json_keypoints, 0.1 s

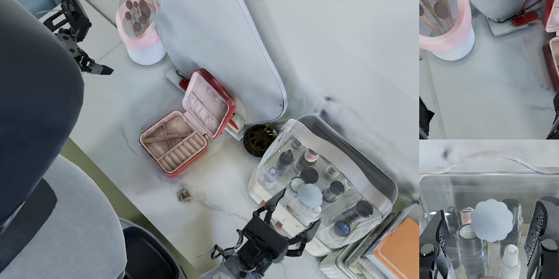R 372 -243 310, 98 3 18, 3 -100 0, 75. L 353 341 225, 78 -23 -58, -27 -96 1, 121. Camera 149 -224 1021, 26 25 -93, 70 -71 0
{"right": {"points": [253.8, -246.1, 289.2, 370.6, -195.5, 310.3, 373.1, -290.8, 310.3]}, "left": {"points": [259.5, 367.9, 294.7, 334.2, 273.1, 225.6, 372.6, 408.3, 224.5]}}

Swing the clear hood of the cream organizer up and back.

{"right": {"points": [293.8, -246.2, 307.8, 410.2, -195.5, 330.8, 412.9, -290.2, 330.9]}}
